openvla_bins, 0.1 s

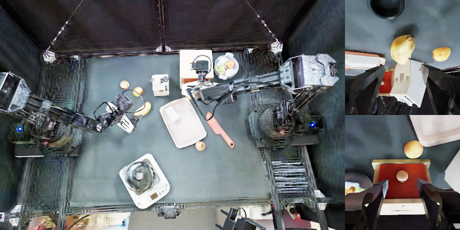R 110 -119 957, -2 -24 97, -100 1 -2, 47. L -162 -14 954, 53 -28 80, -71 -67 24, 50. Camera 951, 0 -36 -93

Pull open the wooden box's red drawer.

128 126 134 128 129 129 192 132 125 132 128 130 127 209
